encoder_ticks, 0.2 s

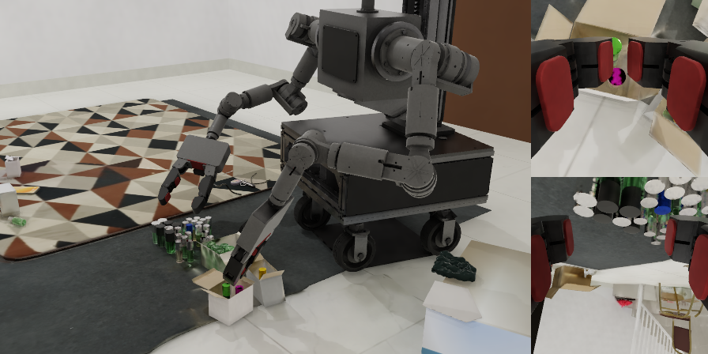R joints 109 -63 60 76 72 -36 -58, 566 -261 135, 56 60 -57, -77 63 -10, 106. L joints -108 -63 133 -99 -38 67 4, 522 257 109, 28 -38 -88, -75 -65 5, 24. Camera 941 1679 947, -32 -88 -34, -94 34 0
3283,1327,2731,2909,2866,1636,1388,106,817,1330,3559,921,1619,2805,2097,24

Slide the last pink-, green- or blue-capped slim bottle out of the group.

3290,1331,2733,2905,2870,1630,1389,106,808,1336,3559,902,1612,2823,2087,37
